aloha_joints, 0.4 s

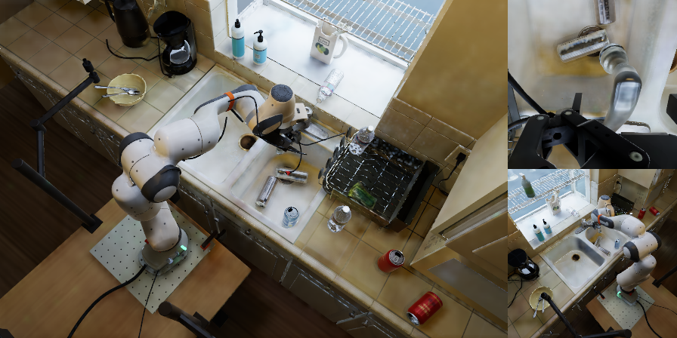R joints -25 -5 9 -116 4 121 -24, 559 -146 172, 16 2 -99, -11 99 0, 88. Camera -113 -530 1410, 35 28 -89, 64 -77 1
[-0.429, -0.085, 0.150, -2.027, 0.078, 2.106, -0.418, 1.00]

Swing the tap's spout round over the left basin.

[-0.404, -0.122, 0.199, -2.109, 0.054, 2.179, -0.178, 1.00]
